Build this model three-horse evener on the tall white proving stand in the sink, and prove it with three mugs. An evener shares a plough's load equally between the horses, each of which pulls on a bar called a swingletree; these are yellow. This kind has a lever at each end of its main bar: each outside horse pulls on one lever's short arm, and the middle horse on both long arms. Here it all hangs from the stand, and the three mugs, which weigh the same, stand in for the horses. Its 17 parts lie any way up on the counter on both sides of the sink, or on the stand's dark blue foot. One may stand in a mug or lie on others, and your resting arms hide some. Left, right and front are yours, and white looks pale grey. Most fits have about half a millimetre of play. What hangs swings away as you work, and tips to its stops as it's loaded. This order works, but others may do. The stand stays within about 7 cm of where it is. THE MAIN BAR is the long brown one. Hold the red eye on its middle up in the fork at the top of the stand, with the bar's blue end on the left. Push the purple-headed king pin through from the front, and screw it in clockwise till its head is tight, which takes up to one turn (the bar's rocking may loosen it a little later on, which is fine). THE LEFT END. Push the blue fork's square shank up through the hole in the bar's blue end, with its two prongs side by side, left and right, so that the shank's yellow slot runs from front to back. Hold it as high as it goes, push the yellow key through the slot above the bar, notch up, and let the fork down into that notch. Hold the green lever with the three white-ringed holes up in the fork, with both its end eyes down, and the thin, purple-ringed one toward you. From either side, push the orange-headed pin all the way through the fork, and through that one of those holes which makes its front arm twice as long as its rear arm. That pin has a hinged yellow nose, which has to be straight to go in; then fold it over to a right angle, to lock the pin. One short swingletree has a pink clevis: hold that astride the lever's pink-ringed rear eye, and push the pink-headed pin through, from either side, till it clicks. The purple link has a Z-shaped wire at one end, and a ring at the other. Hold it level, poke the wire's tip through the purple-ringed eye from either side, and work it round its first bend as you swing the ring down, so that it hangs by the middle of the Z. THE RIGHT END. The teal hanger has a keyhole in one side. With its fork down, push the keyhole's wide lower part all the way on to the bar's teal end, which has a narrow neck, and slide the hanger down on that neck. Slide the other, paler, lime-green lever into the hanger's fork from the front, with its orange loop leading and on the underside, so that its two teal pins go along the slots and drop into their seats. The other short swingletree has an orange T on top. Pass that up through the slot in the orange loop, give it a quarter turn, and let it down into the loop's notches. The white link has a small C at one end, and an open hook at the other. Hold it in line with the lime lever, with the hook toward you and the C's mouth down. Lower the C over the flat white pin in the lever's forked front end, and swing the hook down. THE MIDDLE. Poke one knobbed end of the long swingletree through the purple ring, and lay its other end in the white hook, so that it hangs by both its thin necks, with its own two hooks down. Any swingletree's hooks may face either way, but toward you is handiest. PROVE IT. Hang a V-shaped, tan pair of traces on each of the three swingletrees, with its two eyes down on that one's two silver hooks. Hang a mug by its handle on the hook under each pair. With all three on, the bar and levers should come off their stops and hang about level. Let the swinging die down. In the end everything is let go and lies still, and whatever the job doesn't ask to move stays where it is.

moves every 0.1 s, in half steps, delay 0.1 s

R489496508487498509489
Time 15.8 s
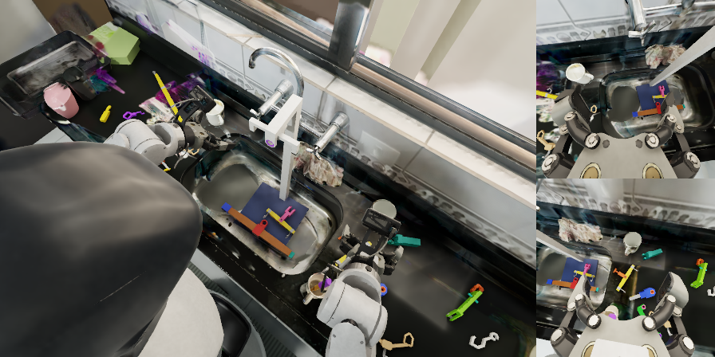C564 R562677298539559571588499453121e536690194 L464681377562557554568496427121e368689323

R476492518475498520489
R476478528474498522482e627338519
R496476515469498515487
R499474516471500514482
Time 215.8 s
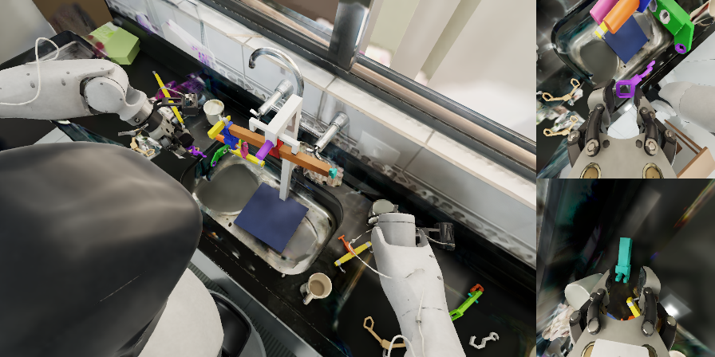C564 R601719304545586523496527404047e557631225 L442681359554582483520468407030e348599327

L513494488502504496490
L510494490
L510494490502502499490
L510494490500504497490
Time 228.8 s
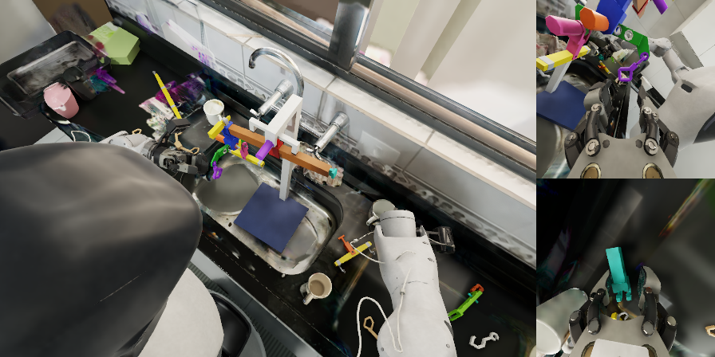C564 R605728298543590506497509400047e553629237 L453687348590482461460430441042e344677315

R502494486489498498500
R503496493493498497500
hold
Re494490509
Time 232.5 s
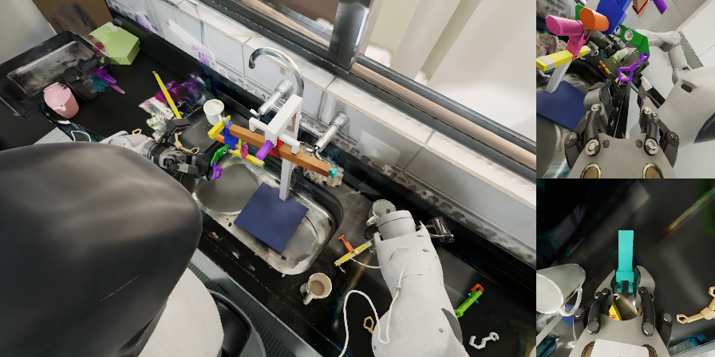C564 R600720299540591512520504402028e548615239 L453687348590481461460430441042e344677315

hold
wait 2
R490476497506486495490
R481450494513472491490
R475434493516468491490
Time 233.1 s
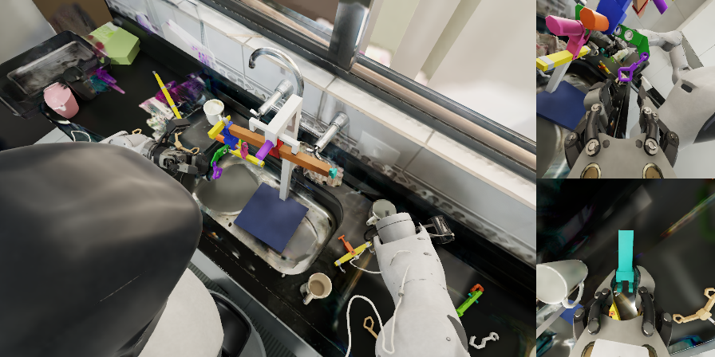C564 R599716298541590517528506404028e548611235 L453687348590481461460430441042e344677315

R474434492517468493490
R474434492517468493490
R476436490516468491490
R477434492516468491490e495476412
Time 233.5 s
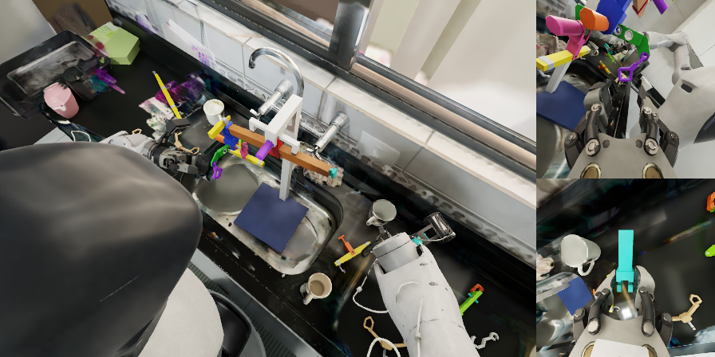C564 R594704297540584537551514415028e548601220 L453687348590481461460430441042e344677315

R477434492517470493490e496484409
R475434493518470494490
R474436492517470493490
R474436492516470491490
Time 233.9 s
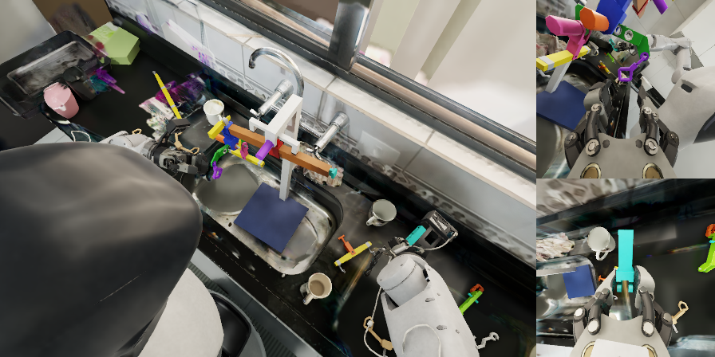C564 R589691296533576555571518432028e546597204 L453687348590481461460430441042e344677315

R475436493519470492490
R475438493520472490490e485508422
R474444492520474490490e486516423
R466450495523478491490
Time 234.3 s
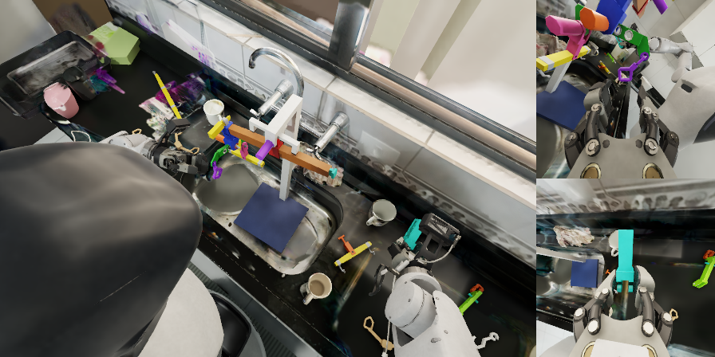C564 R583679295524566571586520452028e542596190 L453687348590481461460430441042e344677315

R465452493527480490490
R461458494529482489490
R463464493531486488490
R455470493532488489490
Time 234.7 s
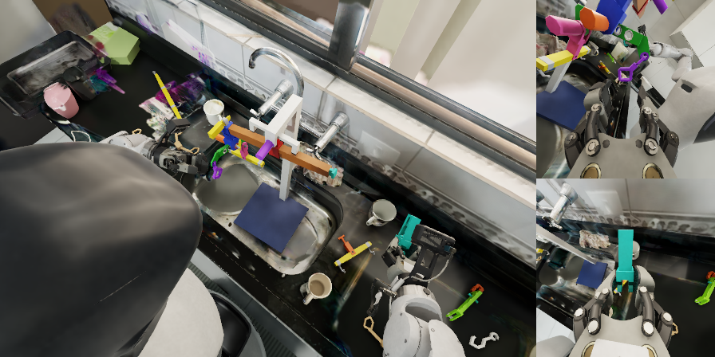C564 R576670294518549585593519469028e539600178 L453687348590481461460430441042e344677315

R455474493532490489490
R454474494533488488490
R455476493535488490490
R456478490533490491490
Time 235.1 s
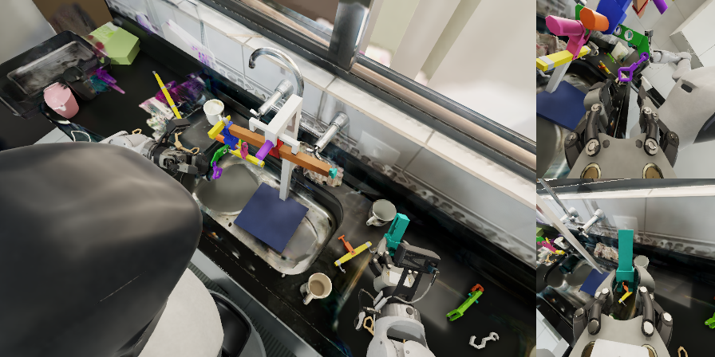C564 R567663292514525596597515482028e538604172 L453687348590481461460430441042e344677315

R454478491533490491490
R455478493532490489490
R458478493532490489490
R460480499530494490490
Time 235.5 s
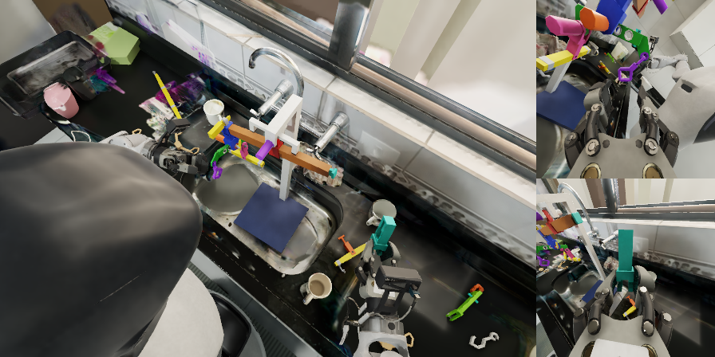C564 R557658290507500600599509493028e541611169 L453687348590481461460430441042e344677315

R462482505529498489490
R463482517526502488490
R467480526523508488490
R471480538521514488490
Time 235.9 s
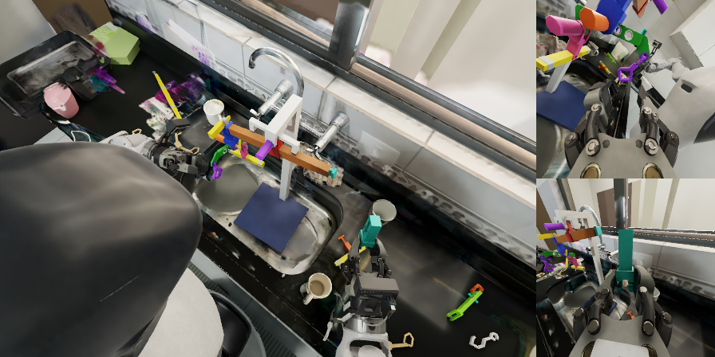C564 R550654291506481598600499493028e545626168 L453687348590481461460430441042e344677315

R474480546519518489490
R480476554517524490490
R485474561517528490490
R486470559519528492490e457684573
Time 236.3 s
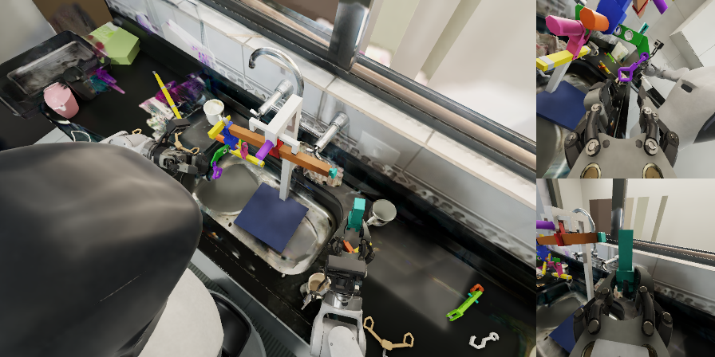C564 R545652301517470594597486478028e544658169 L453687348590481461460430441042e344677315

R487476554515524494490e467630581
R489480543512518496490
R492488526506508498490
R494490519505506496490
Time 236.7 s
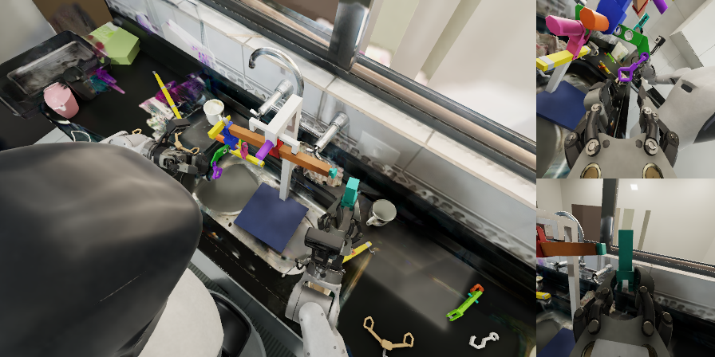C564 R542649310530461587591483462028e538683183 L453687348590481461460430441042e344677315

R495492521504510495490
R494494522505510496490e478540538
R494494519505506496490e475538530
R499498516503506500490
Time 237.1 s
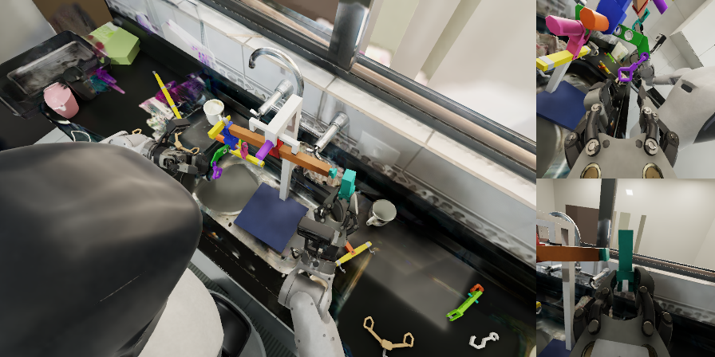C564 R541647314533458584587481456028e536689189 L453687348590481461460430441042e344677315

R499498513502506499490
R497494512503506498490
R497496512503506498490e478524524
R495496511e473526517
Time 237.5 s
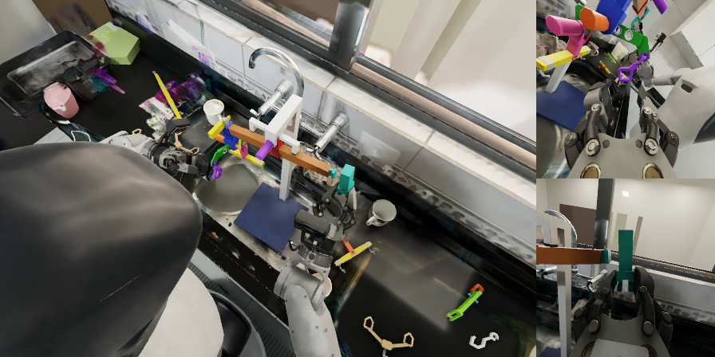C564 R540647317536456582585480451028e534692194 L453687348590481461460430441042e344677315

R499500506
hold
hold
hold
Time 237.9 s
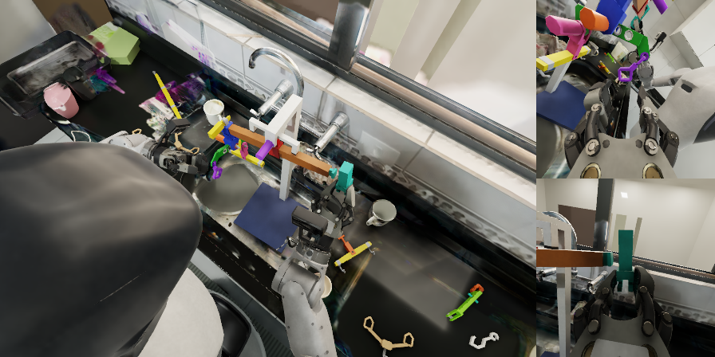C564 R540646318537455581585480450028e531695196 L453687348590481461460430441042e344677315

R495504504500502500490
R491504504500504500490
R489504505
R491502504e474520509
R492502506e470522507
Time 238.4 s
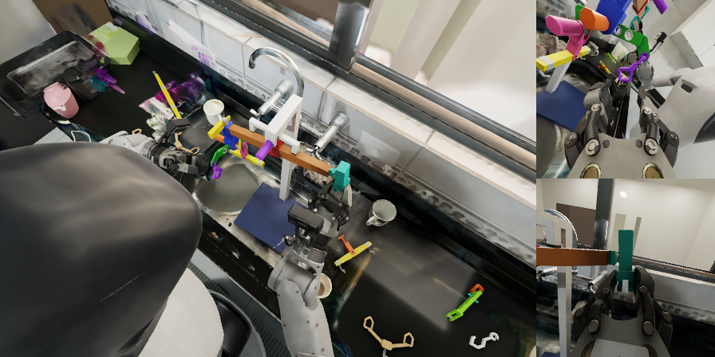C564 R538647319538455581584480449028e529697197 L453687348590481461460430441042e344677315

R496504505
R495502504
R495502504
R494502505e482512506
